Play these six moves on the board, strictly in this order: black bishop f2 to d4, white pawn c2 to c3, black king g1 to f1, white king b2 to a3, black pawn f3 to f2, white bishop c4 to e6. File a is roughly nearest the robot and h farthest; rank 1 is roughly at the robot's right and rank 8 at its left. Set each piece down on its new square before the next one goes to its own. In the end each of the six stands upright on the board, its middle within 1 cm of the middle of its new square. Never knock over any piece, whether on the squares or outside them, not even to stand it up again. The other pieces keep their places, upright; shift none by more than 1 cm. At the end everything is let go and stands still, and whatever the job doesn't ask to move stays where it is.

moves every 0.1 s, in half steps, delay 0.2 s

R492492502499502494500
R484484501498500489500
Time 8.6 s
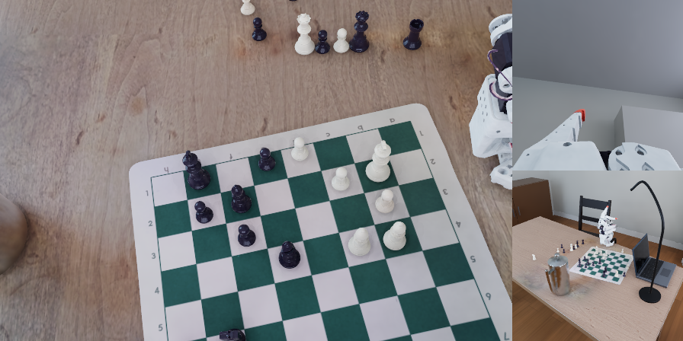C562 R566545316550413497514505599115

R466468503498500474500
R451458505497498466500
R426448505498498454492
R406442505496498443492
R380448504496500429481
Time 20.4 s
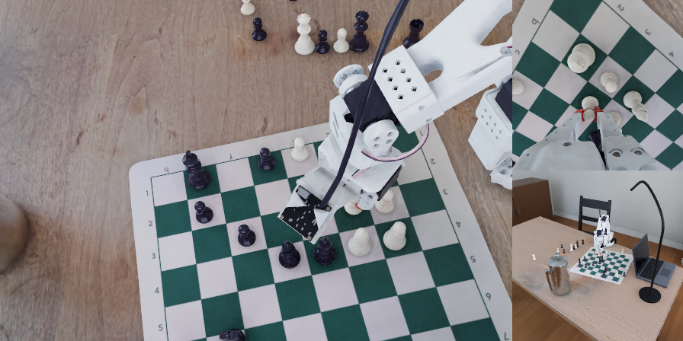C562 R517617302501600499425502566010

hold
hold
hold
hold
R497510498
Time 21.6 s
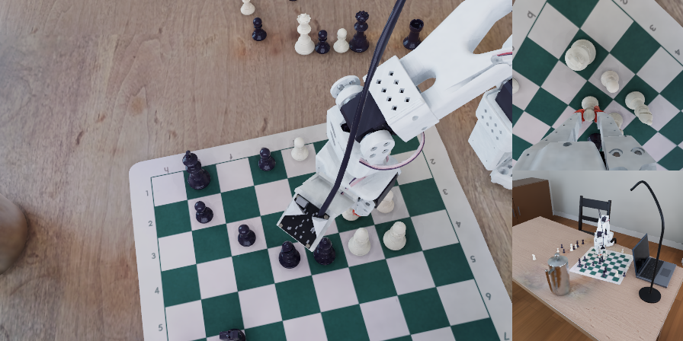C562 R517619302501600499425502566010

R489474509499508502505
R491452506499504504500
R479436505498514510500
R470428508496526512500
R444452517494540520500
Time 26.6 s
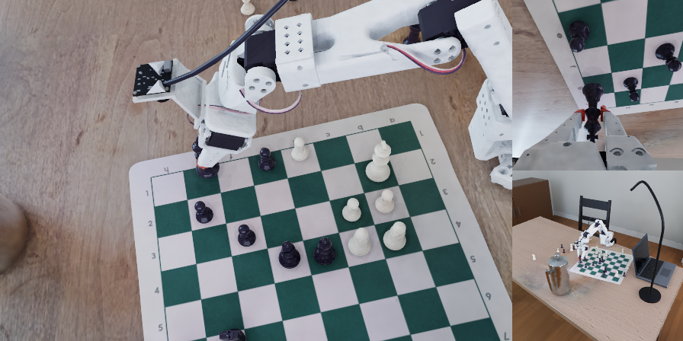C562 R478612316454589499500502600016

R514498490
R503498495
R499498494
R499498494
R499498494
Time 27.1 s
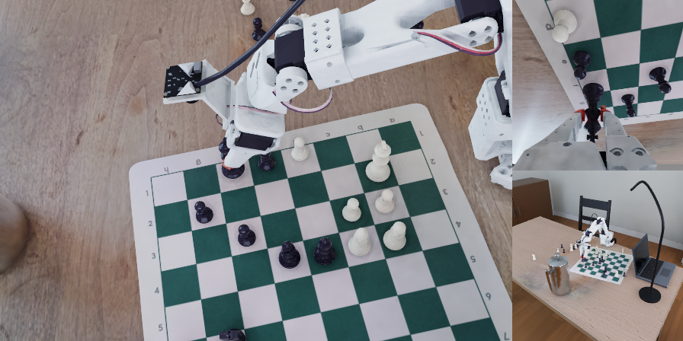C562 R483613316455589499500502600016

R499496494
hold
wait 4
R500512500501496498490
R502526501503492495490
R503526499503494495490
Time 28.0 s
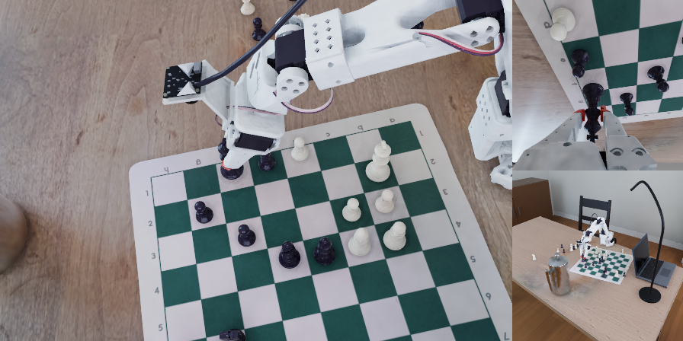C562 R483612315454589498500502600016

R503522499
R502512501
R502510501
R503506514501502498514
R501506523501508498508
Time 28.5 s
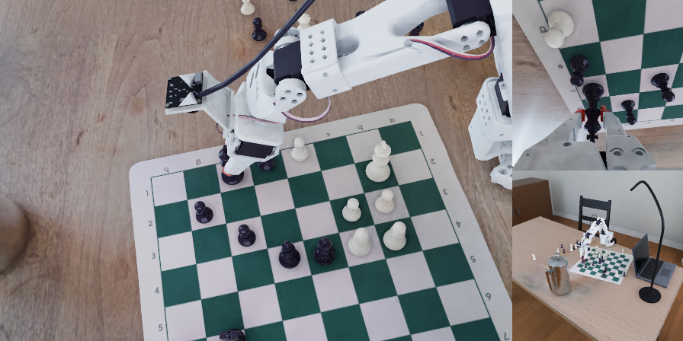C562 R483616315455589498499501600016

R519480518501506491505
R538456512502502487500
R567444498502496480500
R592448491502492470500
R605472493501492467500
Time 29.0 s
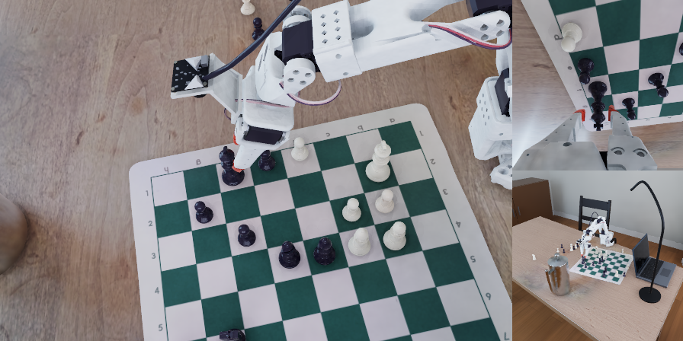C562 R488610316460592499501501600024

R610494496501496464500
R610504499502496462500
R598500500500496468500
R573500500500496476500
R549502500501496484500
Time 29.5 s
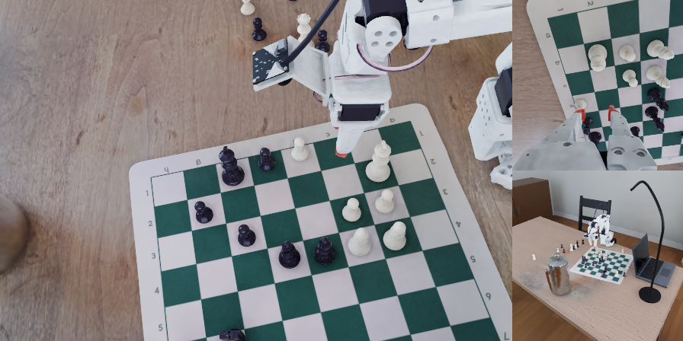C562 R515605316489599498499501600024

R526502498500498490500
R510500500
hold
hold
hold
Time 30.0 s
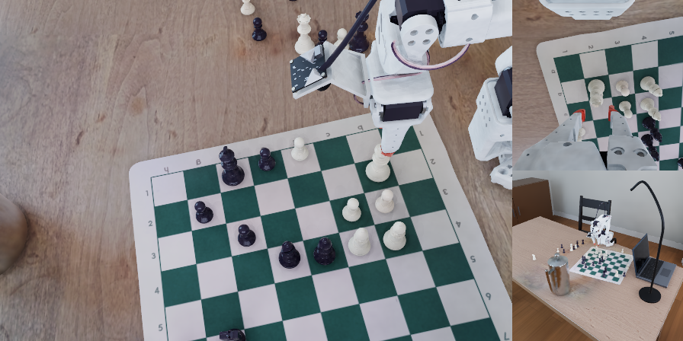C562 R523605315499600499497501600024

R500514500
R496526499
R500540500
R503548499
R506542499
R506532499
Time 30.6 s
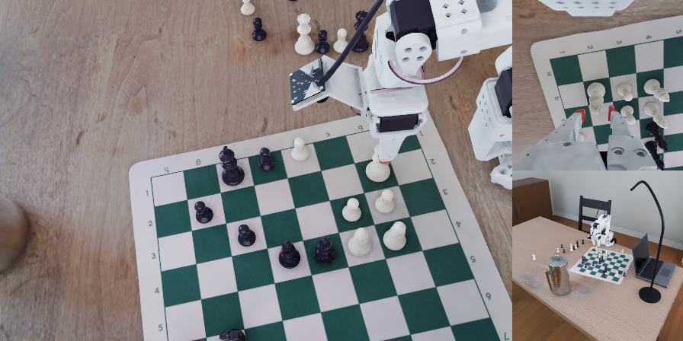C562 R523611315499600499497501600024

R502516501499500497491
R502506501499500497491
R500502500501500498494
hold
hold
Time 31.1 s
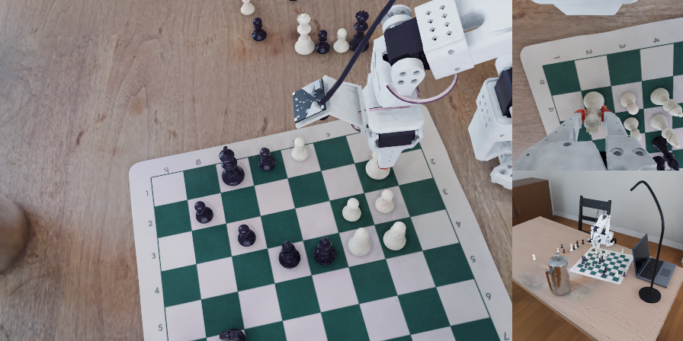C562 R524616315501600499497501600017

hold
R500502500500500500491
R500500500500500500491
R500500500500500500492
R500500500500500500492
R500502500500500500492
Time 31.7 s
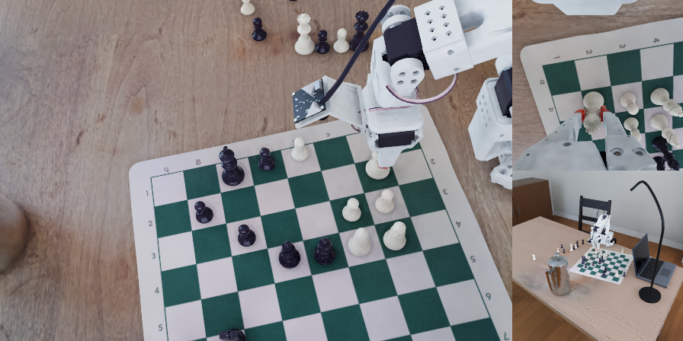C562 R524616315501600499497501600016

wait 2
R513486492500490500490
R527472482500482500490
R542478468500466500490
R549492461499454502490
R544498468500456500490
R534498475500462500490
R521500488500480500490
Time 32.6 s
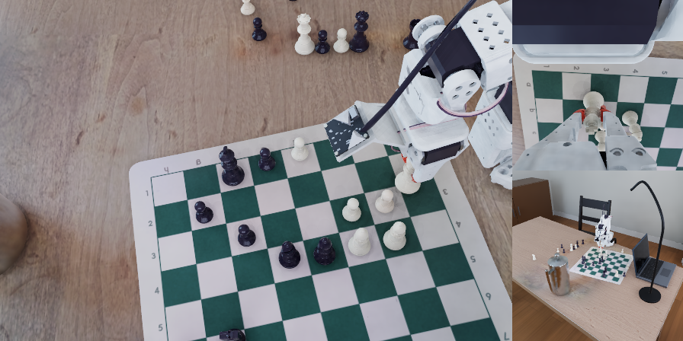C562 R532613308501600499472502596016

R507500497
hold
hold
R498506503500504500490
R494514505500508500490
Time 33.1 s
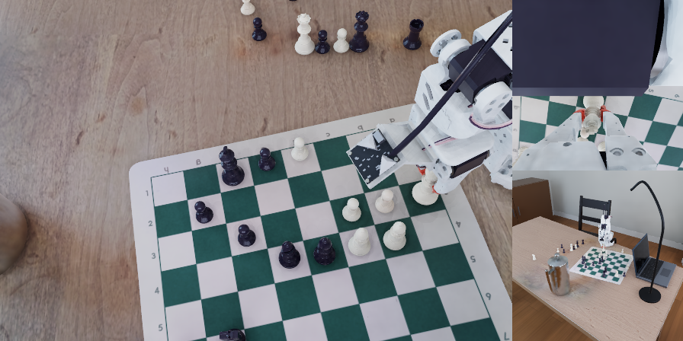C562 R535613306501600499460502592016

R495516504500506500490
R499512502
R499508502
R499504502
R498502506500506500514
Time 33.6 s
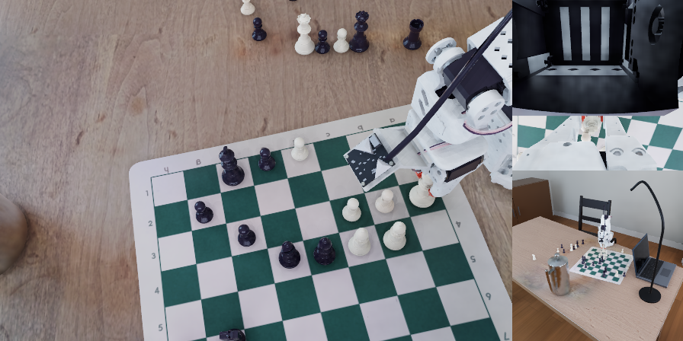C562 R535616306501600499461502592016

R496502509500510500508
R482488502499516502505
R469472496499520504500
R436476487495524511500
R415490485495528514500
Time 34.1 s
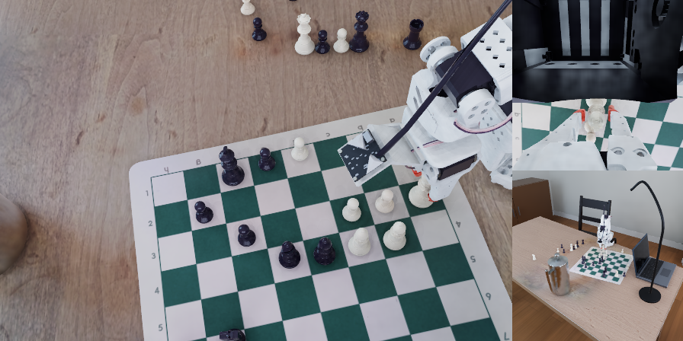C562 R533615307501600499467502594024

R399496481494532513500
R393498479495534511500
R393498479496532509500
R397498480495530507500
R405498483495528507500
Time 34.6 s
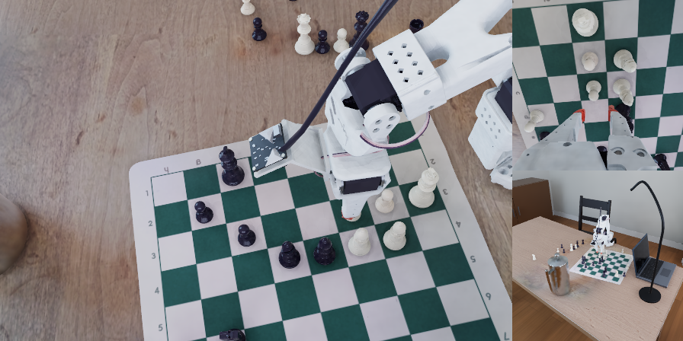C562 R510613301492600496491503600024

R414498484494524508500
R438498491495516507500
R457496495497512505500
R478496500498508503500
R492498502
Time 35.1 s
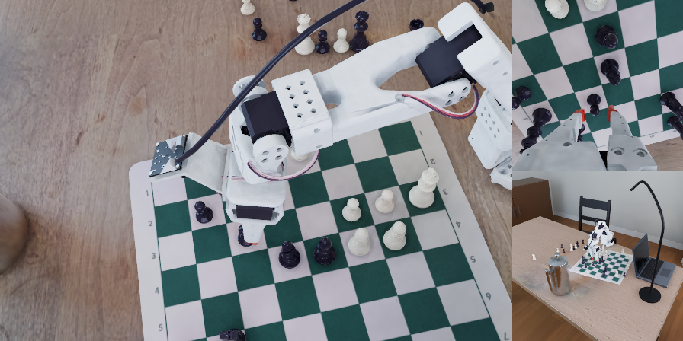C562 R490613297485599494509507599024

R499498504
R498498506
R498498503
R498496503
R499498504
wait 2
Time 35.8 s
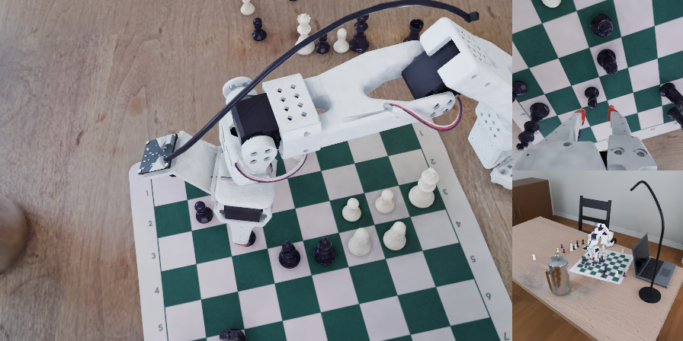C562 R488613296484599494511508599024

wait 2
R500510500
R498520499
R498528499
R497528501
R500526500
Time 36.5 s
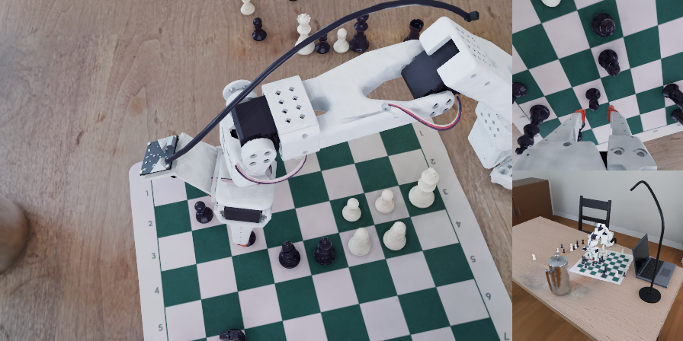C562 R488615297484598494512508599024

R500522500
R500512500500500500486
R502506501501500498486
R500502500500500500491
hold
